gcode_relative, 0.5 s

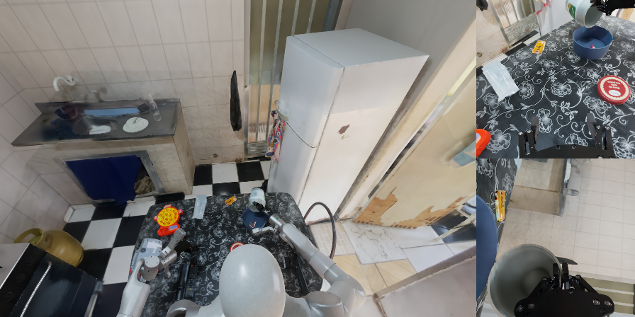R 591 -72 181, 77 63 -8, -6 19 98, 5. L 380 277 184, 66 -54 -53, -64 -77 0, 71. Camera -72 37 1257, 70 -2 -71, -4 -100 -2

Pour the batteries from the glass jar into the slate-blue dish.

T1 G91 G1 X-20.5 Y-26.7 Z32.6 A6.9 B31.7 C-6.4 S0.0
T2 G91 G1 X0.0 Y0.0 Z0.0 A0.0 B0.0 C0.0 S69.9
